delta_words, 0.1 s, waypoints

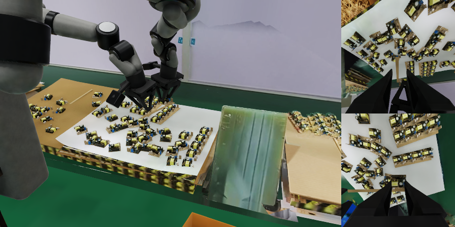R -22 407 858, -13 99 11, 68 0 73, 29. L -85 391 759, 18 97 18, -74 1 68, 33. Camera 522, 0 48 88, 100 0 0

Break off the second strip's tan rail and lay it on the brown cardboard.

R tipaway 1 close 29 L right 0 tipaway 0 open 1
